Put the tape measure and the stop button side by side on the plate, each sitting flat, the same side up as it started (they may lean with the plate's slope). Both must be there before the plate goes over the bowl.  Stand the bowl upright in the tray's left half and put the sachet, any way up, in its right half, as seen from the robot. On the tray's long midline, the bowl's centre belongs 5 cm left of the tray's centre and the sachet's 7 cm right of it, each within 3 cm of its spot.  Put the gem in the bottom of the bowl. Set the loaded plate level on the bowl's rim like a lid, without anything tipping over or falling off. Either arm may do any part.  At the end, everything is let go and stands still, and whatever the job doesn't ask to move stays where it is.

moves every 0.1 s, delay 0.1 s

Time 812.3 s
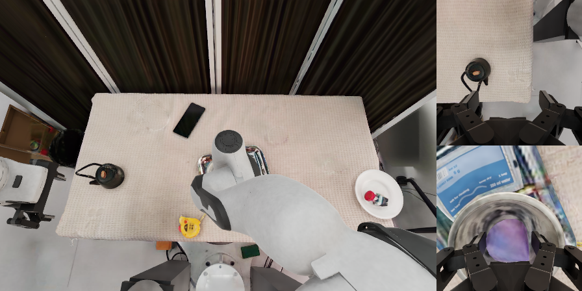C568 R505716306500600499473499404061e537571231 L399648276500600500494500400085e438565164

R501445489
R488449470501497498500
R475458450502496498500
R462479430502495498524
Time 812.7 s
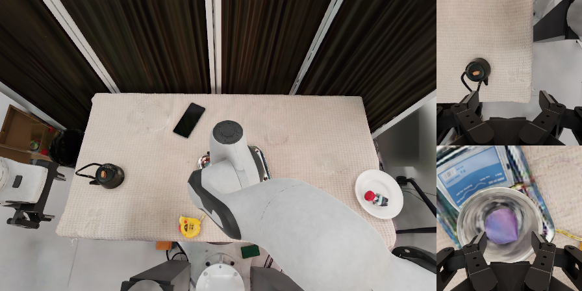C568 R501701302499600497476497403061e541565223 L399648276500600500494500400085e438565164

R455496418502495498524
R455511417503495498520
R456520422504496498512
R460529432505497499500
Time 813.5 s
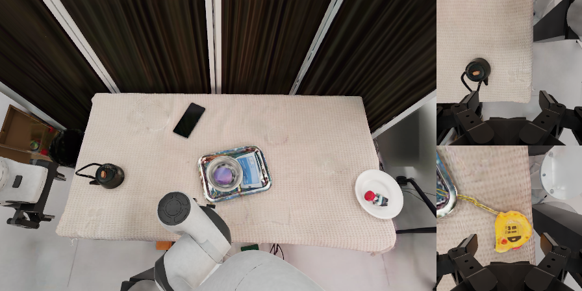C568 R475708261500600496487496401085e538562212 L399648276500600500494500400085e438565164

R497519499504501500500
R499512503504502500500
R498507504504502500500
R498506504504501500500
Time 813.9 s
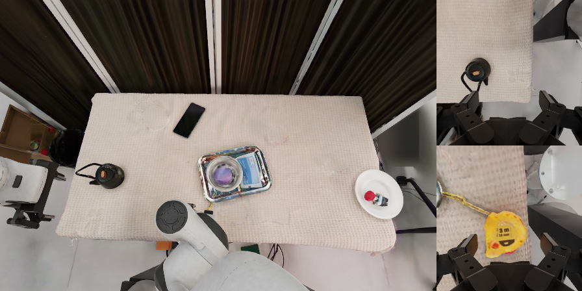C568 R474712260500600496487497401085e535564214 L399648276500600500494500400085e438565164

R498506504504501500500
R498506504504501500500
R498506504504501500500
R498506504504501500500
R498506504504501500500
R499506502503501500500
R500506501
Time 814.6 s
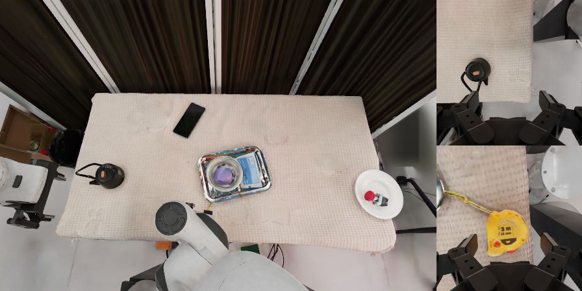C568 R474712261500600499487499401085e534564214 L399648276500600500494500400085e438565164

R501505500
R501503500
hold
hold
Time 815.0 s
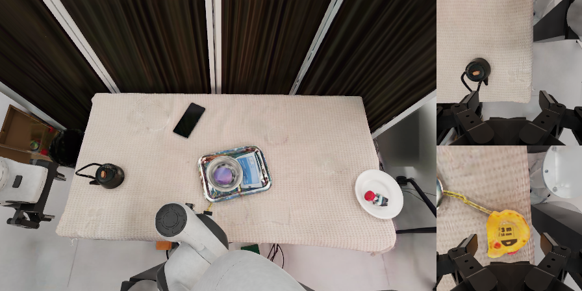C568 R474713261500600499486499401085e533565214 L399648276500600500494500400085e438565164

hold
R498509502502500501500
R496517503502500503500
R497522502
R499525501
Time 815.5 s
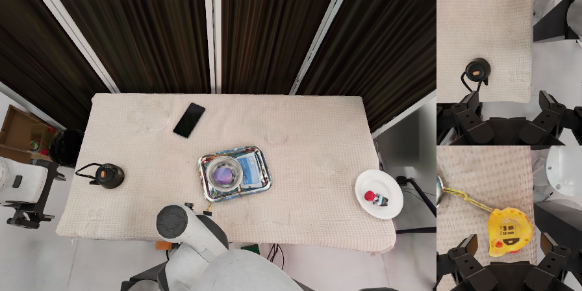C568 R473716262498600502486502401085e531566215 L399648276500600500494500400085e438565164

R500523500
R499520500
R497512500
R496506500
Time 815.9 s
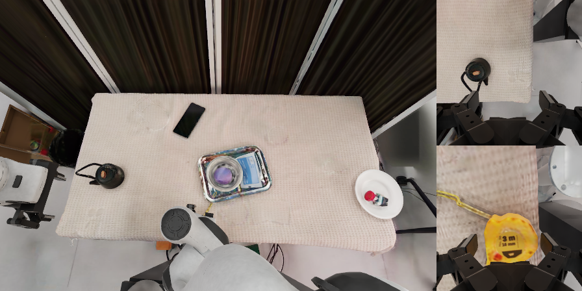C568 R474722261499600502486502401085e528569218 L399648276500600500494500400085e438565164

R498502499498499500500
R500500497497499498500
R499499497497499498460
R499499497497499498460
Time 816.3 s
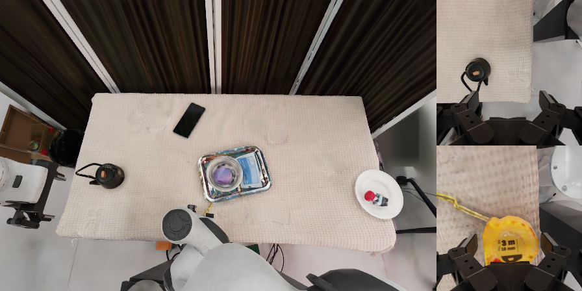C568 R474723261499600502486502401081e527569218 L399648276500600500494500400085e438565164

R499499497498499499460
R499499497498499499460
R499499497498499499460
R499499497498499499460
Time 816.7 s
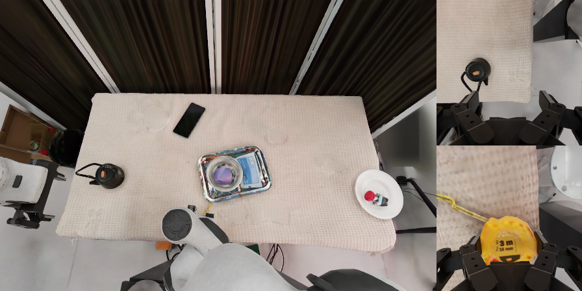C568 R474723261499600502486502401066e527569218 L399648276500600500494500400085e438565164

R499499497498499499460
R499499497
R499499498
R499499498
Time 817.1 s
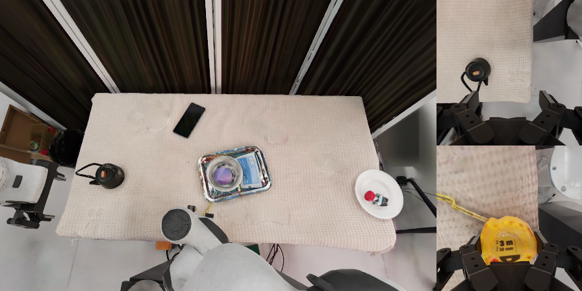C568 R474723261500600501487501401066e527569218 L399648276500600500494500400085e438565164

hold
hold
hold
hold
hold
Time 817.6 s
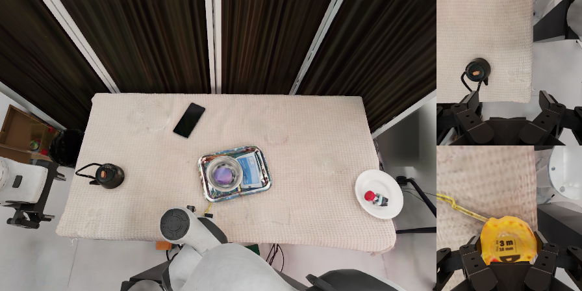C568 R474723261500600501487501401066e527569218 L399648276500600500494500400085e438565164

R504487500499499499490
R507475500498499499490
R529461505499494499490
R549450512500490499490
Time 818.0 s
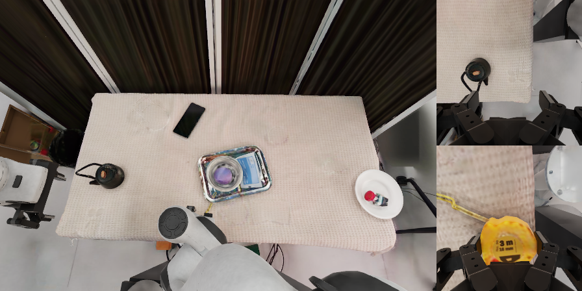C568 R475720260502600499490499400066e531567217 L399648276500600500494500400085e438565164

R573451516501486499490
R590455518502484499490
R599464516502482499490
R601471513502481498490
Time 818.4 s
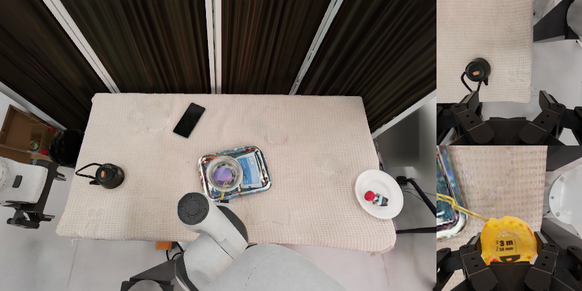C568 R496709267504600498505498400066e544561212 L399648276500600500494500400085e438565164

R599476511502480498490
R596479511502480498490
R594482511502480499490
R592484511503480499490
